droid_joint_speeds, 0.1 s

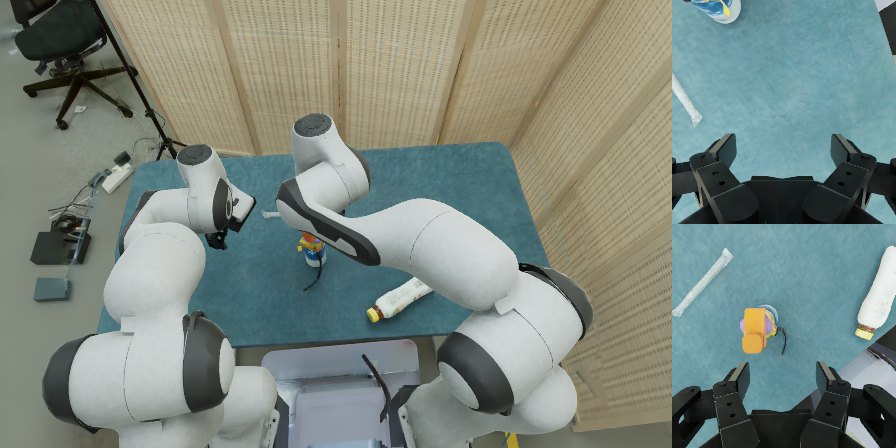R joints 33 -9 1 -123 0 114 30, 417 34 325, 0 0 -100, -65 -76 0, 60. L joints 7 -16 -3 -145 -1 129 74, 429 276 234, 0 0 -100, -91 42 0, 82. Camera -110 2 1204, 50 -1 -87, -2 -100 -1

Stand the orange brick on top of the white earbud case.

[0.00, 0.00, 0.00, 0.00, 0.00, 0.00, 0.00, 0.29, 0.00, 0.00, 0.00, 0.00, 0.00, 0.00, 0.00, 0.04]
